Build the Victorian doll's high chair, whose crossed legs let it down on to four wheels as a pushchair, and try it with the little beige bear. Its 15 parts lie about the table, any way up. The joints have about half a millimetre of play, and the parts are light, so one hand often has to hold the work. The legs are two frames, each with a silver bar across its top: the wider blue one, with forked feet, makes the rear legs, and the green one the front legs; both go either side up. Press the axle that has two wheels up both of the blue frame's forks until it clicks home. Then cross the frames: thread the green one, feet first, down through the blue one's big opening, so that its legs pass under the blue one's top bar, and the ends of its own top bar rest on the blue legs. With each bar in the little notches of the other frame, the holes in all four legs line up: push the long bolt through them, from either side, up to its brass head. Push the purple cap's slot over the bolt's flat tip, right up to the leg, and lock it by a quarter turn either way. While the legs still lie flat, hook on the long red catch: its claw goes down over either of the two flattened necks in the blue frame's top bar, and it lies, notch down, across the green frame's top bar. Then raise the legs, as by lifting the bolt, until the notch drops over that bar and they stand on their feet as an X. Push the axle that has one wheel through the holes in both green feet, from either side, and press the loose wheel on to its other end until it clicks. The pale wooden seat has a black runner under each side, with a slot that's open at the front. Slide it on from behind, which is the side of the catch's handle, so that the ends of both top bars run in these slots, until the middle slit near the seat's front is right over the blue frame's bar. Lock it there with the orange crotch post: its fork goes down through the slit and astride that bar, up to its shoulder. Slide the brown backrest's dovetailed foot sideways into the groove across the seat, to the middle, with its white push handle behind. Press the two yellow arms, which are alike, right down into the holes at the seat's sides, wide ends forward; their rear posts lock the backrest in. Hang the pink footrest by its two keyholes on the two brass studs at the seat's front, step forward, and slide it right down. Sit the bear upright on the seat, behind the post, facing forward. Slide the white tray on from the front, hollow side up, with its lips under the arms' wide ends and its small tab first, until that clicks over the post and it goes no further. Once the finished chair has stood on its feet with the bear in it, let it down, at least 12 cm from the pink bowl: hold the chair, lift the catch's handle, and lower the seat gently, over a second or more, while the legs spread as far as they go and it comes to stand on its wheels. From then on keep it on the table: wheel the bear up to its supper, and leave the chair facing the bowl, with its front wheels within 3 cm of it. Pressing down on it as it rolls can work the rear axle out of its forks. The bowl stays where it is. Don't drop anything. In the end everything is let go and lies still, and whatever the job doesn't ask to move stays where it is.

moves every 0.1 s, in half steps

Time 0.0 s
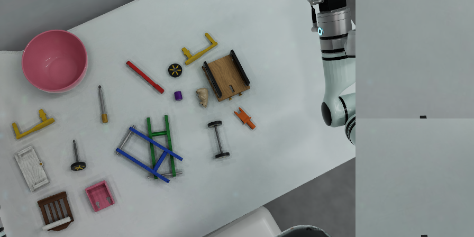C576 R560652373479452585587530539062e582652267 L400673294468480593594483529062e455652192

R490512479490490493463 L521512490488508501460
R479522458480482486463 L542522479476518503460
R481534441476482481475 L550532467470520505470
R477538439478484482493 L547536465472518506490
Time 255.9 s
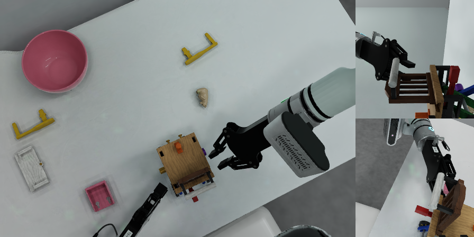C576 R517690277438573471433471569019e612599297 L492702265558501582500600499041e456652185

R503506517525472508500
R503506517525472508500
R504506518524472506500
R503506517524472506500
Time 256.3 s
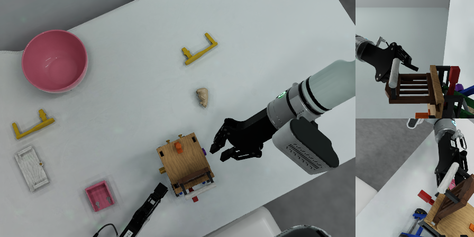C576 R517691281440575472423456547019e612601297 L492702265558501582500600499041e456652185

R501506521525472508500
R502508519525472508500
R503510520524472506500
R502508519524472506500
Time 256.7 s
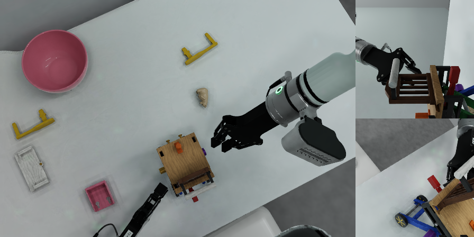C576 R518693285442577474419446520019e612603297 L492702265558501582500600499041e456652185

R501508521524472506500
R499508520524470506500
R499508520524470506500
R499508520523472507500
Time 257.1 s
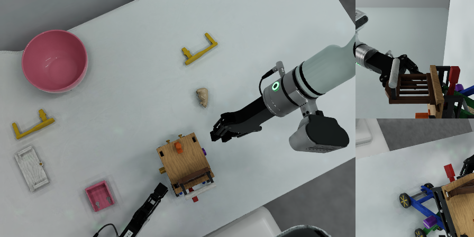C576 R518695289444579475420441492019e611604297 L492702265558501582500600499041e456652185

R501508521524472506500
R503510521524472506500
R501508521524470506500
R500510522524470506500
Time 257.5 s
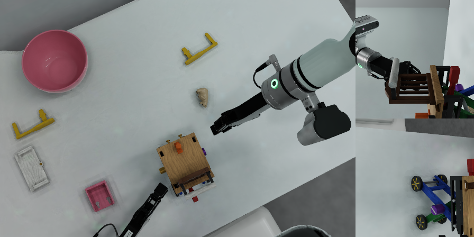C576 R519697293445581478427441465019e610606297 L492702265558501582500600499041e456652185

R498510521525470504500
R498510521523472503500
R499508520522470505500
R501510521524470506500
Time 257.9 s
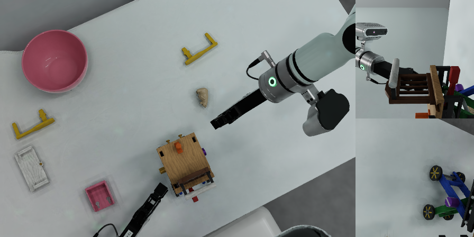C576 R519699297447583480440447440019e608608298 L492702265558501582500600499041e456652185

R500510522525470504500
R501510521523472503500
R498508521521474502500
R498508517517476502500
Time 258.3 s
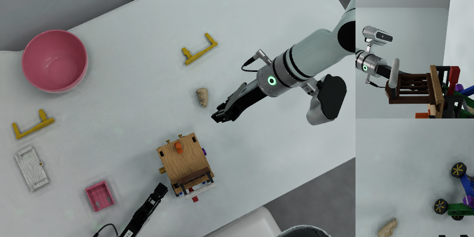C576 R519701302449585483455458421019e607609298 L492702265558501582500600499041e456652185

R497506514515480501500
R498506513515482501500
R499506511515480501500
R499508511515482501500
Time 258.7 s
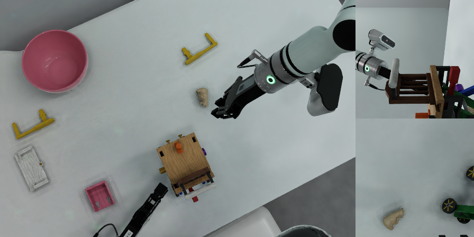C576 R519702304451586486467467412019e605609299 L492702265558501582500600499041e456652185

R500506509511488501500
R499502502504494500500
hold
hold
